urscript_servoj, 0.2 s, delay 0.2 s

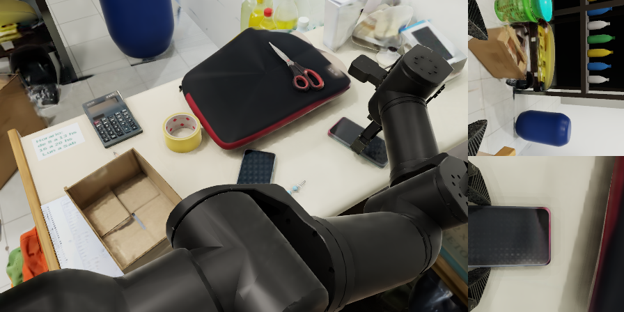R joints 5 -58 -29 -65 20 37 82, 270 -741 -2, 20 5 -98, 27 -96 0, 76. L joints -2 11 2 -119 10 42 -6, 594 234 95, 95 -15 -27, -15 -99 0, 95. Camera -89 -157 723, 53 -31 -79, -51 -86 0
servoj([0.0860, -1.0114, -0.5103, -1.1302, 0.3573, 0.6520, 1.4313]) # right
rq_move(49) # right
servoj([-0.0301, 0.1889, 0.0421, -2.0787, 0.1722, 0.7245, -0.1107]) # left
rq_move(0) # left

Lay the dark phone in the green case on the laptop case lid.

servoj([0.1049, -1.0170, -0.5283, -1.1548, 0.3594, 0.6674, 1.4479]) # right
rq_move(161) # right
